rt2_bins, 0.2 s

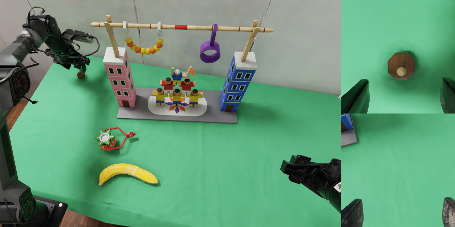R 215 -329 255, 62 -5 -78, -10 -99 -2, 67. L 509 414 68, 17 0 -99, -6 -100 -1, 59. Camera 10 -66 724, 49 11 -86, 21 -98 0

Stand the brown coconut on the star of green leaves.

0 128 128 128 128 128 128 82 129 128 128 128 127 128 108
